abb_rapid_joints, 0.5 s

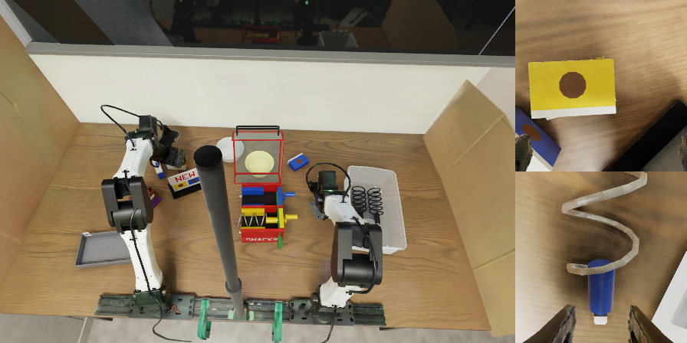R joints -1 94 53 -28 12 -26, 348 -295 51, 32 -22 -92, 33 -89 33, 35. L joints 9 125 108 -51 14 23, 509 294 105, 38 -18 -91, -28 -96 7, 92. Camera -112 -36 1008, 54 0 -84, 3 -100 2
T_ROB_R: MoveAbsJ [-0.8,94.5,53.5,-28.5,12.2,-26.5], vmax, fine, tool0;
T_ROB_R: g_MoveTo 34.5;
T_ROB_L: MoveAbsJ [8.9,124.8,107.9,-51.1,14.4,22.9], vmax, fine, tool0;
T_ROB_L: g_MoveTo 91.8;

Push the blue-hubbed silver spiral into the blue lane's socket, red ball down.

T_ROB_R: g_MoveTo 34.3;
T_ROB_L: MoveAbsJ [9.4,125.0,108.2,-51.3,10.5,22.6], vmax, fine, tool0;
T_ROB_L: g_MoveTo 92.7;
